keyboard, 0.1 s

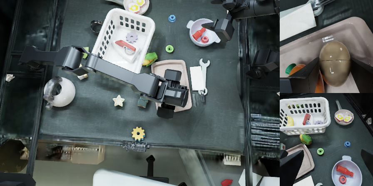R 223 617 387, -65 71 27, 38 -1 93, 86. L 148 867 174, 52 84 15, -18 28 -94, 38. Camera 896, 0 98 20, 100 0 0

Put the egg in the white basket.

L> a1 r9 x7
